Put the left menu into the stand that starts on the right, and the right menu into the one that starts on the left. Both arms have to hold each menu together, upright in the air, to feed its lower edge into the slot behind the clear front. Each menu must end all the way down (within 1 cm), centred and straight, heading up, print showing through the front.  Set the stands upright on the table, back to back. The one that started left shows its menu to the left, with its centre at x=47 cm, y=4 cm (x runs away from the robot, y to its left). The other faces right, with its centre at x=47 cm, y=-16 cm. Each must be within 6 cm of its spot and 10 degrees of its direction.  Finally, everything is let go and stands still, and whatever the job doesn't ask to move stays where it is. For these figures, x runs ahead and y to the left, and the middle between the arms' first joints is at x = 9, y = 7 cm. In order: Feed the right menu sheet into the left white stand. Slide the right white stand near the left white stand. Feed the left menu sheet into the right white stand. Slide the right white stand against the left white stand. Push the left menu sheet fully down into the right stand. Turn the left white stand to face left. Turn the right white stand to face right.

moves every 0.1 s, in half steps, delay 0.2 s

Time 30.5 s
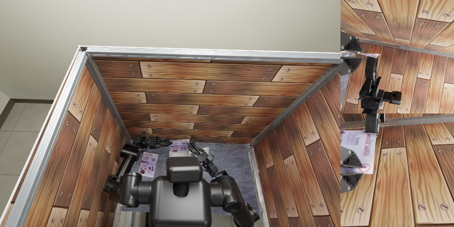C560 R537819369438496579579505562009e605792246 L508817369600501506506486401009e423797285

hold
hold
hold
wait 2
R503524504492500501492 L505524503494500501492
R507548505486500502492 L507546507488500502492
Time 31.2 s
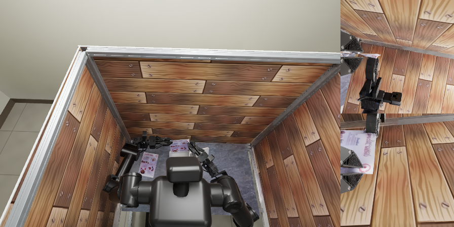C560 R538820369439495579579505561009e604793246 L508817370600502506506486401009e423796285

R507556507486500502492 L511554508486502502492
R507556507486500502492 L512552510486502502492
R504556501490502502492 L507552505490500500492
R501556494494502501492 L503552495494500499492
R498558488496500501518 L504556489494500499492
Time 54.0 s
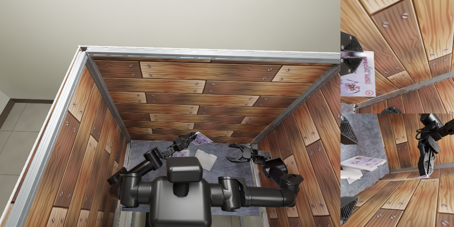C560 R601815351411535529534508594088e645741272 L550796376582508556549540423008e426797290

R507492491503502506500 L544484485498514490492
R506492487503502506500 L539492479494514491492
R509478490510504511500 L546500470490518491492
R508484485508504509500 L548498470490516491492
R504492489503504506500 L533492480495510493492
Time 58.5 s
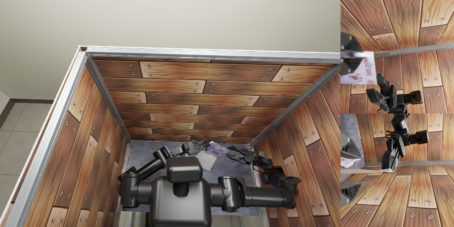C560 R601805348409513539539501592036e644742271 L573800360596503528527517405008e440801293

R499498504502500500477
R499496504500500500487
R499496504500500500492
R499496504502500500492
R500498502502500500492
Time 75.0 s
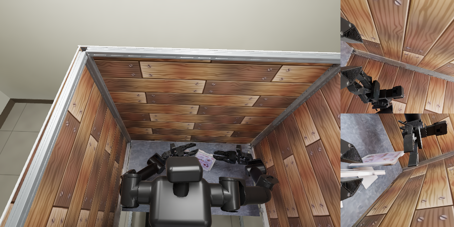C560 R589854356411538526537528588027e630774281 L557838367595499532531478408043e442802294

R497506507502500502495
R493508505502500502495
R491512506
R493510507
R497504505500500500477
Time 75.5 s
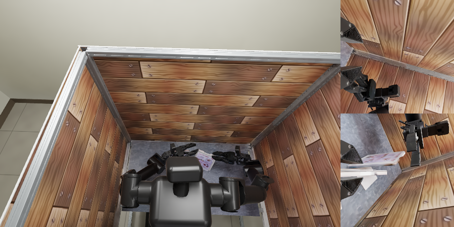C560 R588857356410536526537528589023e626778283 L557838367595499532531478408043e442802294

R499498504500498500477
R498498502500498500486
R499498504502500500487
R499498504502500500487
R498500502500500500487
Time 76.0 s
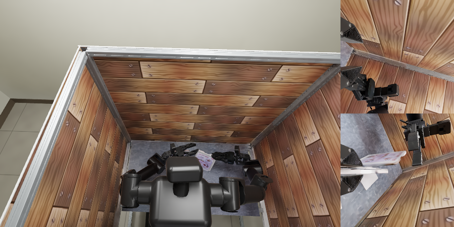C560 R587858357410536525536528589013e625779284 L557838367595499532531478408043e442802294

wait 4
R501496504
R501492506
R493492507
R487496508
R479498509
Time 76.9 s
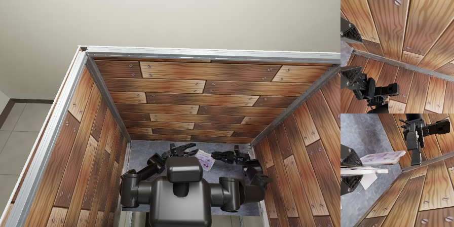C560 R586858358410536525537528589013e625779284 L557838367595499532531478408043e442802294

R477498510
R485496507
R488496504
R489498506
R487498506
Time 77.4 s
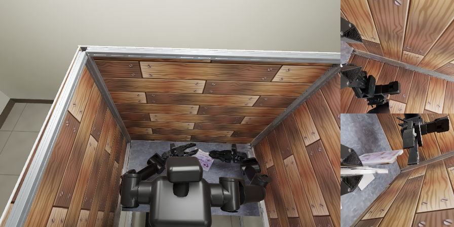C560 R582858360410536526536528589013e626778284 L557838367595499532531478408043e442802294

R491498506
R489500506
R487500504
R488500504
R494500503
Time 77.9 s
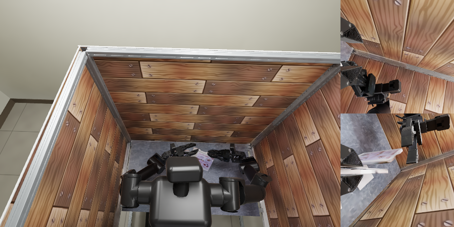C560 R579858361410536526537528589013e626778284 L557838367595499532531478408043e442802294

hold
hold
hold
R500502500
R500504498
R500504498500500500517
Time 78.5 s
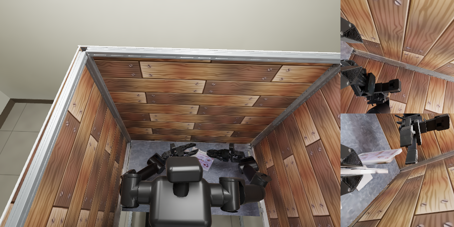C560 R578858361410536525536528589013e625779285 L557838367595499532531478408043e442802294

R500502498500500500517
R500502498500500500515
R500502498500500500506
hold
hold
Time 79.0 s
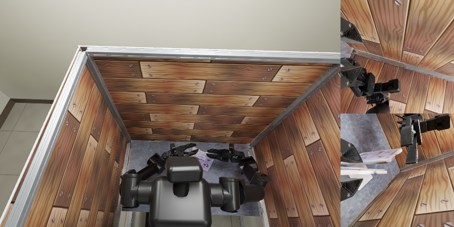C560 R578858361410536526537528589028e625779285 L557838367595499532531478408043e442802294

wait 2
R522508486500500500505
R541514475500500500505
R545518476
R525510490
R517510491
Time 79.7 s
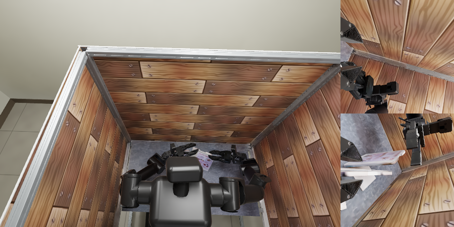C560 R583860358410536525536528589032e624780285 L557838367595499532531478408043e442802294

R516512489
R518514489
R513510492
R512506496
R510504496
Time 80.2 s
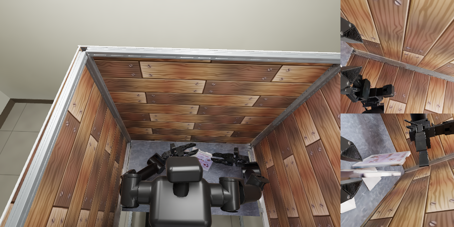C560 R587863354410536525536528589033e621783285 L557838367595499532531478408043e442802294

R510504498
R508502497500500500489
R503502495500502500489
R502500498502500500491
hold
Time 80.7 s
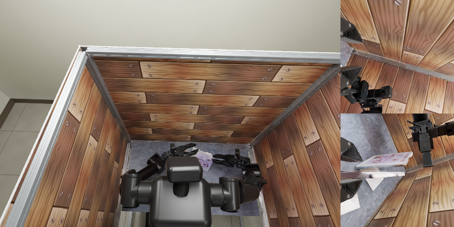C560 R589865353410536525536528589028e619785286 L557838367595499532531478408043e442802294

hold
R501496504
hold
hold
hold
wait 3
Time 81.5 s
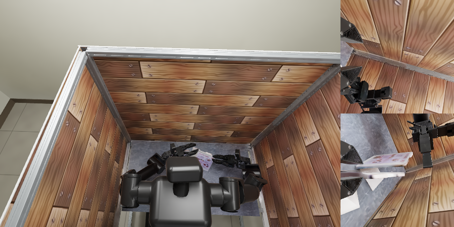C560 R589865352410536526536528589023e619785286 L557838367595499532531478408043e442801294

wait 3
R500500500500500500478 L504488501504510510505
R500500500500500500478 L508476501507520521505
R500482498502500500486 L506458509512522522509
R500462498504500499492 L504456510512522522507
R500444490506500497492 L503460506509520521510
R498434488508500497492 L503462506509518519507
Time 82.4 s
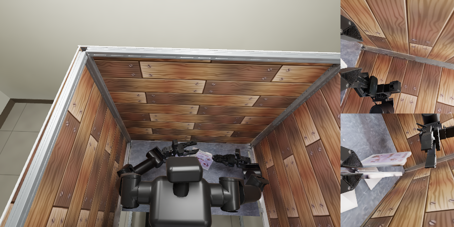C560 R589862353410536526537526589009e622782284 L558835367597512520521485404050e436797301

R498442486 L503470504507514515505
R498444488504498497492 L503470504506512513507
R499436492508498497492 L502470502505514515506
R501430494508500497492 L503466504507514517500
R499432496508500497492 L503462506507514517507
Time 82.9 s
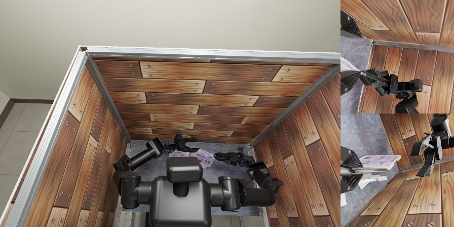C560 R589846352412537529538519591009e635766275 L559828367596527507510492401061e431790311

R499432496508498497492 L504462501507514515506
R502432498508500497492 L505462503507514515500
R502424500510500496492 L504456501505516519507
R502414502510498496492 L507444503508520523506
R505416503510498496492 L512428502510520525509
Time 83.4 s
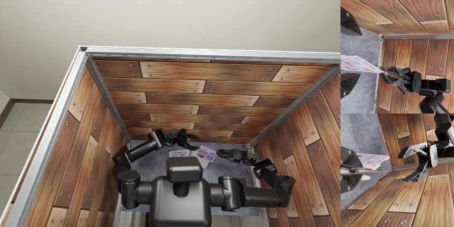C560 R590827353413537532538510592009e643748273 L558821367590543497498496400070e431782321

R505424505509500494492 L512424502510520525506e536444561
R503440504506500497492 L518414497510520525500e546438559
R502452500504500497492 L522410498510518525500
R500470500 L518436499508512511500
R502482500 L511472502506504501500
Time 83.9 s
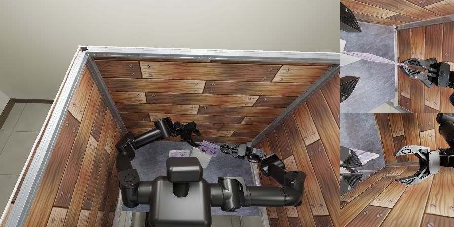C560 R591808355414537535538502592009e646730273 L559806367575564485482498402079e437769335

R500492500502500500492
hold
Re499494508
Re499494508
R501504496
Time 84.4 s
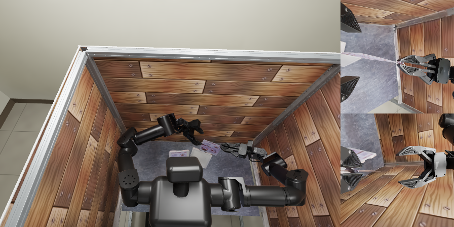C560 R591804355414537535538500593009e645726273 L561800367573567484479500402079e441763339

R502502500
hold
hold
hold
hold
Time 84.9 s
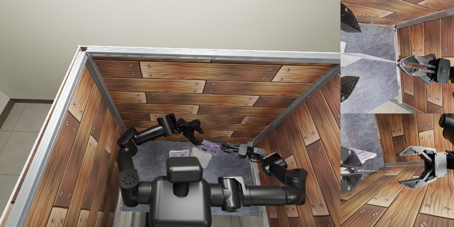C560 R591804355414537535538500593009e645725273 L561800367573567484479501402079e441763339

hold
hold
L516514497500500500478
L528526497500500500478
L533528491498502500484
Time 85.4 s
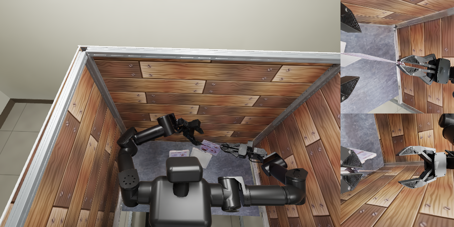C560 R591804355414537535538500593009e645725274 L561801367573567485479501402076e441764339

L523518492498502500495
L513508494498500498477
L510506496500500498477
L505504495500500500467
L503500495498500500478
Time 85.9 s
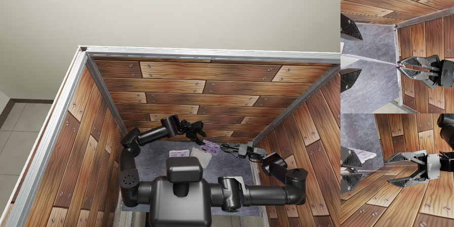C560 R591804355414537535538500592009e645725274 L566805367573567485479501402047e445765339

L503498495498502500467
L504498497500502498476
L504498499500500498487
L500500498498500500491
L500500498500500500491
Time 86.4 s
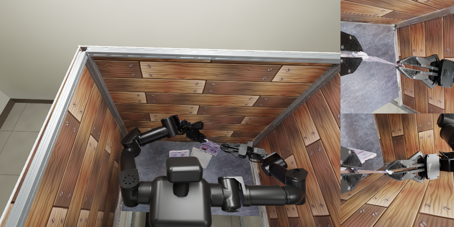C560 R591804355414537535538500592009e645725274 L567805366573567485479501402009e446765339

L502498500500500500491
R502502500503500508492 L502494500503500508491
R504504499504500513492 L502490500506500513491
R502512498505500517492 L506484499509502515491
R502512500507500517492 L504488501509502517491
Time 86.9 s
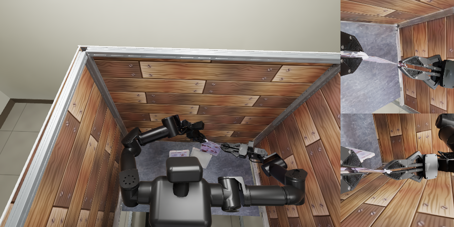C560 R591804355413534536538500593009e645728273 L566805366570570485479500402009e447764340

R500514500507502517492 L506488501509500517491
R500512502507502517492 L506490501507500517491
R500514500507500517492 L506490501509502515491
R500512502507500517492 L506492501509502517491
R501506504504500510492 L502494502506500509491e518466511
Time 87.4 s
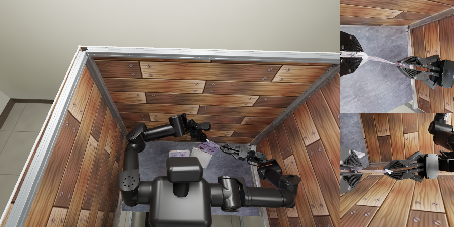C560 R592807354409518537538500592009e644743272 L567803366559580489478503402009e455756344

R499502504 L504494501e503480506
R499498504 L497500507
hold
hold
hold
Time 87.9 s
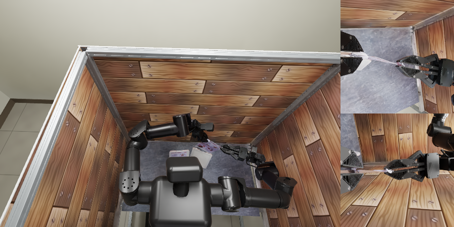C560 R592808355408512538538501592009e643750271 L568802366555583492478505403009e458751346

hold
hold
hold
R498500498 L498500498
R497500496 L495502497
L496502499
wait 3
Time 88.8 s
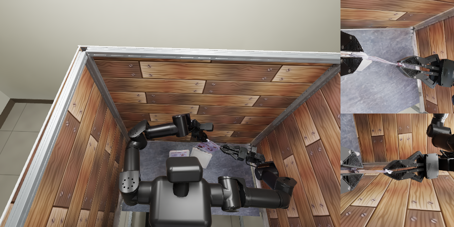C560 R592808355408512538538500593009e643750271 L567802366555583492478505403009e457751346

hold
hold
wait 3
R500506500 L500506500
R500512502 L500510500
R500514502 L500514500
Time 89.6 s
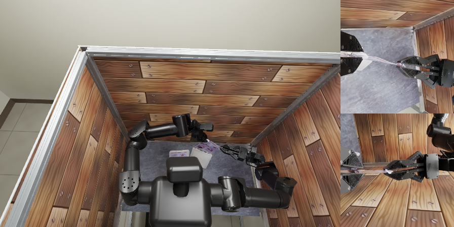C560 R592808355408512538538500593009e643750271 L567803366555583492478505403009e457751346

R500512502 L500514502
R500512502 L500514502
R500512502 L501514504
R500508502 L498510502
L498506502
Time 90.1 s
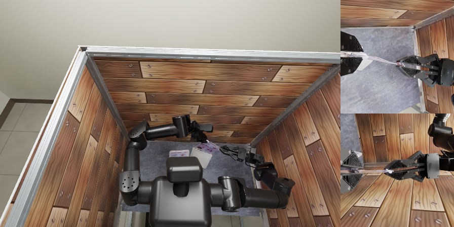C560 R592811355408512538538501593009e642753271 L567806366555583492478505403009e457753345

hold
hold
hold
hold
hold
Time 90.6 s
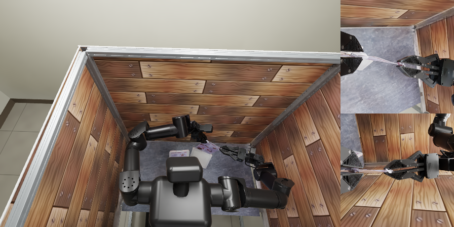C560 R592812355408512538538501593009e642754271 L567807366555583492478505403009e456754345

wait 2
R493502509495500493492 L494508511493500495491
R487504518488500490492 L487518520486500490491
R485500523486500488492 L478526528484498488491
R483502523486498488492 L480526526484498488491
R485504521488498490492 L479528522485498492491
R489506520491500493492 L483526519489496494491
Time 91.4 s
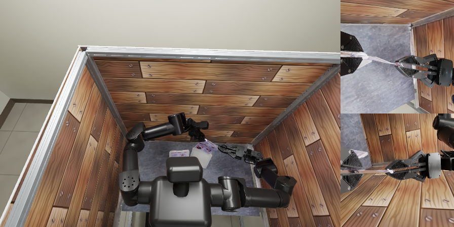C560 R589814358409522536538506592009e643750272 L565810370561578485478498403009e453756344

R490506516493498495492 L488522514491498493491
R494500511 L493512505493500497491
R493500509498500498492 L493510507496498499491
R495504507495500497492 L495508505495500497491
R493502509 L493512507
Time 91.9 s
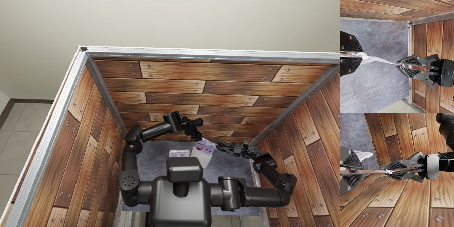C560 R587816362410530533538511592009e643748274 L562815373565573479479491403009e450760342

R494502511497500496492 L493512507495498497491
R494504511495500497492 L493510505493498497491
R493500509497500496492 L493510505493498497491
R497498507 L497504505
R499496504
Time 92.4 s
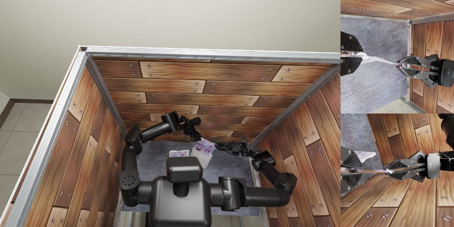C560 R585818363411534531538514592009e643748275 L561818375567571477479488403009e450762342

R501498504
R500498502
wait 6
R499520504492500501492 L497524505494500501491
R497542509486498500492 L495548509488500500491
R494552513486498500492 L495564509484498501491
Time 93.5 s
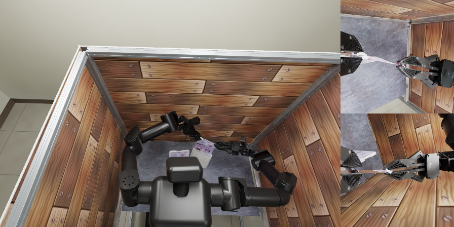C560 R585818364411534531538515591009e643749275 L560819375567570475479486403009e450763341

R497552517486500500492 L495566509484498501491
R497556505490500502492 L496564501490500502491
R495556495494500501492 L498562490494500503491
R496560488494500501492 L498562486495500505517
R496560488494500503492 L498562486495500505517
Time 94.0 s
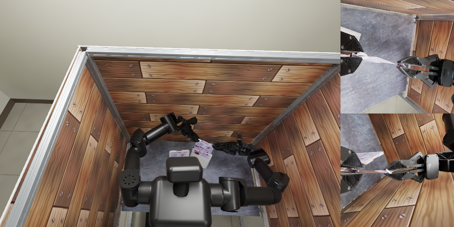C560 R584831366411537526537525590009e639760279 L559833377568566468479476405009e457767339

R495542493 L496530490498500502526
R493522497 L497500494498500500518
R495518497 L487464508500500500517
R495522495 L478448514502500500510
R493522493 L479446518504500499505
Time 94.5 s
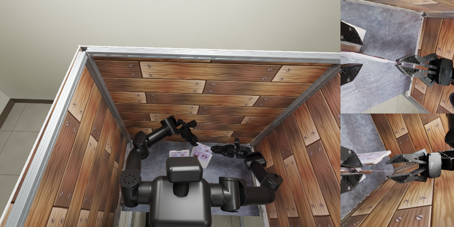C560 R583841364411537526537527589009e634767280 L557841375566567466480472406036e459769338

R493526493 L487474510
R492530491 L497490505
R492530491
R495518495
R495514495
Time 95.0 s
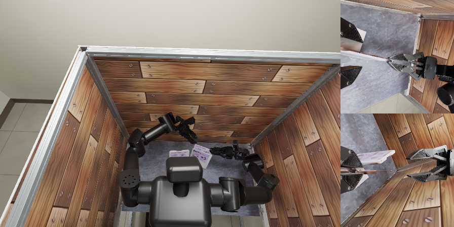C560 R582848363411537526537527589009e632771281 L554833377567567467480473406043e454766340

R495514497
R493516495
R495516495
R495516495
R493516495
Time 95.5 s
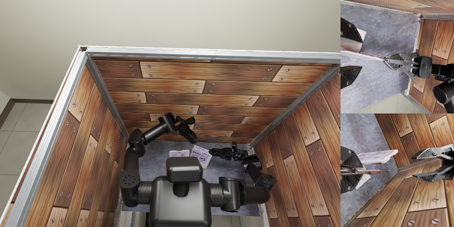C560 R581851362411537526537528589009e630774281 L554833377566567467480473406043e454766340

R495510497
R498504498500500500520
R498502498500500500520
R498502498500500500516
R498502498498500500506
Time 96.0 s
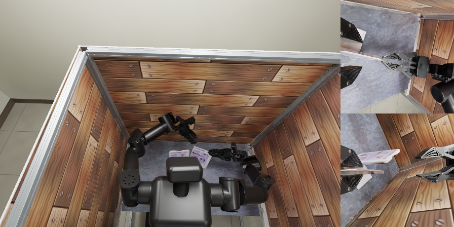C560 R581853361411537526537527589016e628776282 L554833377566567467480473406043e454766340

R497502496
hold
hold
hold
hold
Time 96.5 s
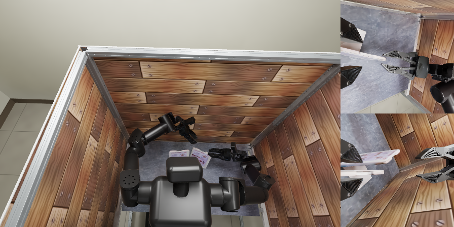C560 R580854361411537526537528589027e629775281 L554833377566567467480473406043e454766340

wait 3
R510484498500500500505 L478520491500498514500
R517466495500500500505 L459540482503496528500
R520466497502500498506 L452544479503498530500
R514476498 L454540481503498530500
R506488499 L472524490503498518500
R502494500 L480518491503500516505
L472526490502496522505
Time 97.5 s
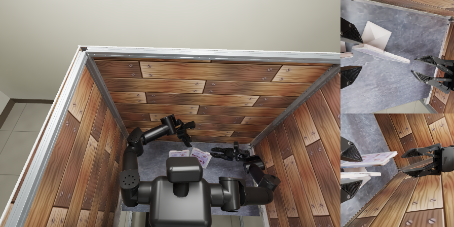C560 R583848360411537526537528589033e633770279 L544842373550581470490471405043e452765340

L482522489501498520500
L490516489501500516500
L489514492501498516500
L491512493503498516500
L495510495502500512500
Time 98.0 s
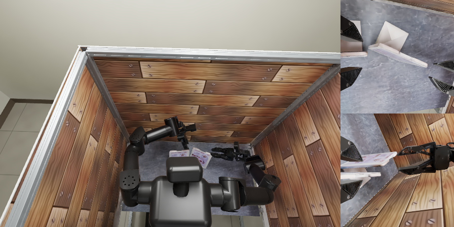C560 R583847360411537526537528589033e633770279 L538848370537589471497470405047e455763341

L499506496501502508500
L497508496502498512500
L497508492501498516500
L501508492501500516500
L501506496502500514500
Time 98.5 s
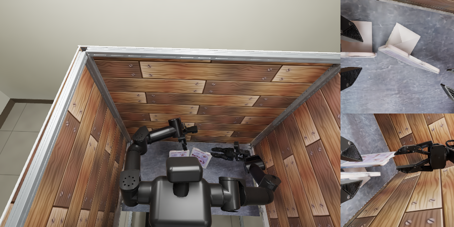C560 R584847360411537526537527589033e633770279 L535851369526593473503471404047e459762342

L504502497501500506500
L504500499
hold
hold
hold
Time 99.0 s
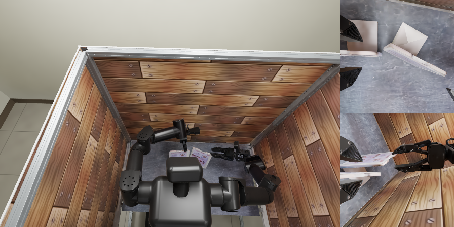C560 R584847360411537526537527589033e633770279 L535852368519595474505472404047e465761342

L507524493
L510542488
L509548478
L507540483
L508532487
L505518491
L505514491500498500482
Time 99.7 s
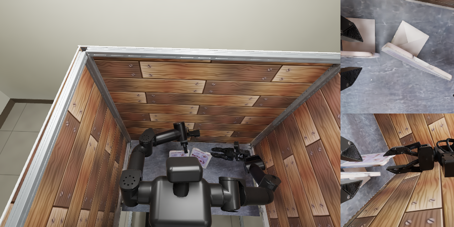C560 R584847360411537526537527589033e633770279 L537860367519595474505473404047e467765340

L505516493500498500482
L504516489498500500487
L505514491500502500495
L505516491
L505516493
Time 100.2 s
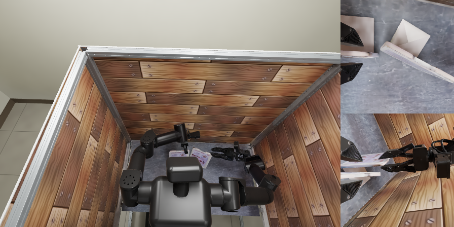C560 R584847360411537526537527589033e633770279 L537864366519595474506473404030e469767338

L503512493
L503506495498500500470
L501504496498500500470
L501502496500500500481
L501502496500500500487
